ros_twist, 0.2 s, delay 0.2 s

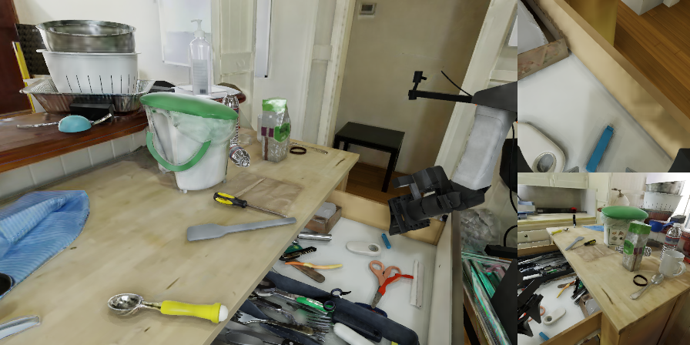R 237 -285 -131, 41 -57 -71, -80 -60 2, 47. Camera 473 536 412, 22 -87 -44, -96 -27 4

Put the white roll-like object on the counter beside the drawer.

twist: {linear: {x: -0.017, y: 0.037, z: 0.003}, angular: {x: 0.01, y: 0.04, z: 0.99}}
gripper: {position: 0.065}
